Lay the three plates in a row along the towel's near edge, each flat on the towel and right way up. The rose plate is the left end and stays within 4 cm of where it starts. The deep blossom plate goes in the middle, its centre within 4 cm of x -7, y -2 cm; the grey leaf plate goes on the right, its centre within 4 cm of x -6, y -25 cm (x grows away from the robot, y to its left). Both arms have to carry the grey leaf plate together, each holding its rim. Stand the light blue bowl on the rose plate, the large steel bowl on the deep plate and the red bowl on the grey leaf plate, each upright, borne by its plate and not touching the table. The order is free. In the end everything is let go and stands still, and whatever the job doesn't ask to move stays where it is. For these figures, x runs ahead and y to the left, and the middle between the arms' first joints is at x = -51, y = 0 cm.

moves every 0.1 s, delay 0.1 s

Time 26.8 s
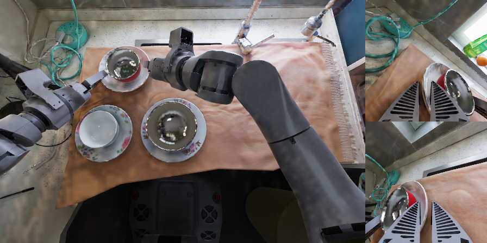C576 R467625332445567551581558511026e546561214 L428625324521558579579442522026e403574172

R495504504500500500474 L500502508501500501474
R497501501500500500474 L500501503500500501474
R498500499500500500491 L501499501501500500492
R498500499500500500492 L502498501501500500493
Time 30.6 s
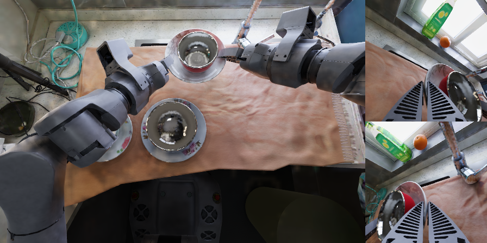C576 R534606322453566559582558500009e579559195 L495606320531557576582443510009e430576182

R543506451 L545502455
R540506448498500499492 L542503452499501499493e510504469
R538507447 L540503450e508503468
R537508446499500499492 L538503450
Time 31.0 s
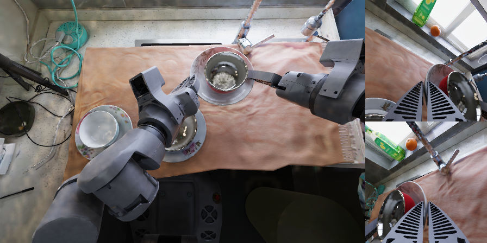C576 R549605306454566559582558499009e589558179 L510606304532557575581442509009e436577172

R537508445e523484443 L538504450500501500492
R536511445498501500492e519483445 L538506450
R536512445 L537506450499501500492
R530523452 L532518457
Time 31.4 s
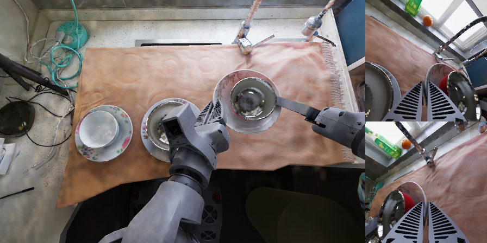C576 R565606286455566560582558498009e595553160 L525606284533557575581442507009e439577161

R524534460 L526529464
R512541476 L514537480
R502542490 L505540493
R498532498 L500530500
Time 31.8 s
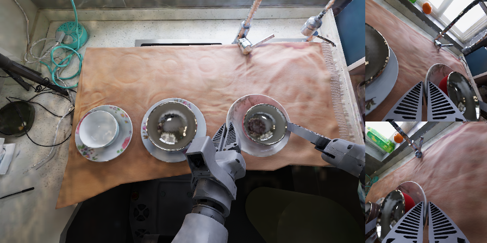C576 R572620276455567559582557497009e595553150 L532620275534558574581442508009e440577155

R497520500 L499519501
R497508501500500501516 L499507502501500500517
R497502501500500500516 L499501502501501501517
R497499501501500500515 L499499502501500501515
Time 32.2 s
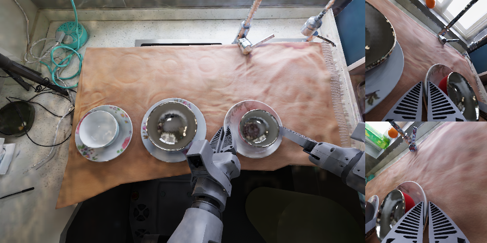C576 R572625276455567559582557497020e594554149 L533624275535558574581442507022e439577155

R498500501 L497501502
L496502502
L496501502
L496501502
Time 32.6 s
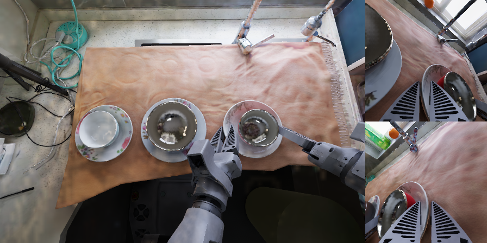C576 R571625276455567560582557497023e593554149 L533624275534558574581442507023e439577155

L497501501
hold
hold
hold
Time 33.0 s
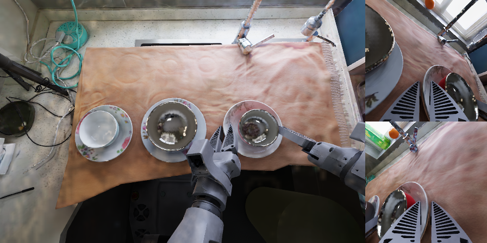C576 R571625276455567560582557497023e594554149 L532625275534558575582443508023e438577155

hold
R506490500 L494491499
R512480500 L488481499
R513467497500500501500 L487472494501501499500
R510461493501499502500 L488467489502501499500
R505452486505499504540 L494461475504501498525
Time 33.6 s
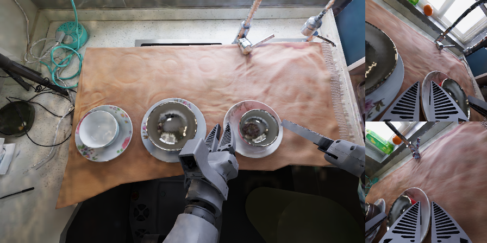C576 R577610277454564562581559500031e596551147 L527611273534555576581442505029e435576149

R500446479508499507540 L499456463506501496525
R496459476507499507540 L498462454508500496540e484489451
R497472478505500506540 L497468450509500496540e480485448
R499487486502500503540e499493482 L500479455506500497540
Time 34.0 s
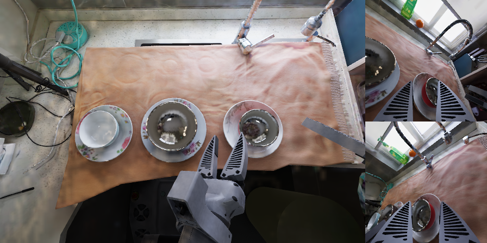C576 R576594271449553568576564506085e596548140 L527596259537544582578438498077e430574138

R500498493500500501535e502492490 L498486465504500498540
R500499498500500500520 L499493482502500498531
R501498500500500500509 L500499493501500499515
R501498500
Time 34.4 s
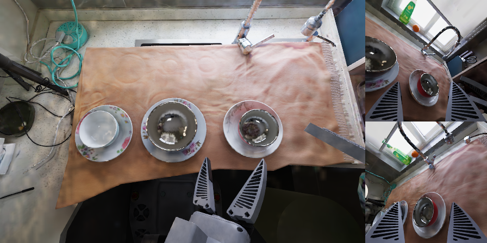C576 R575594269448553567576565506118e596547137 L527592250537540584577436496118e425571130

R502498501
R501498500
hold
hold
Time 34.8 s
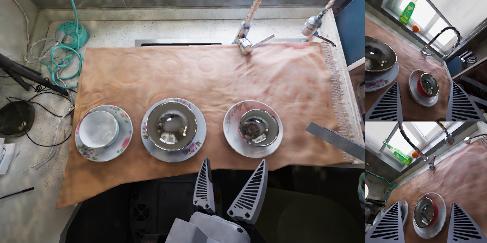C576 R576593269449553567576565507118e596546137 L527593250537540584577436496119e425570129

hold
hold
hold
hold
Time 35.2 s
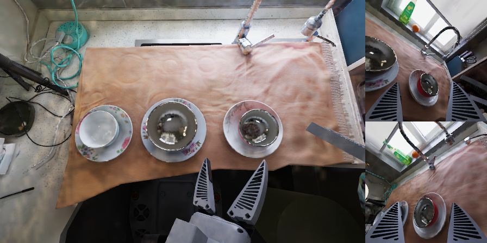C576 R576593269449553567576565507118e596546137 L527593250538540584577436496119e425570129

hold
hold
hold
hold
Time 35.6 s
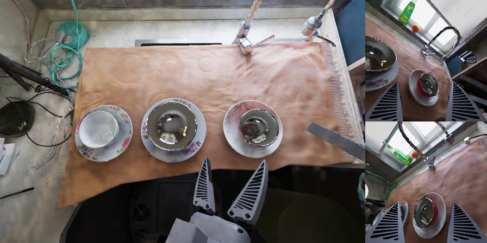C576 R576593269449553567576565507118e596546137 L527593250538540584577436496119e425570129

hold
hold
hold
hold
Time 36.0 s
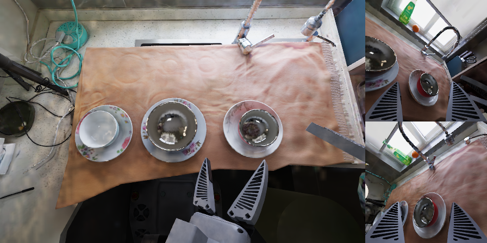C576 R576593269449553567576565507118e596546137 L527593250538540584577436496119e425570129

done
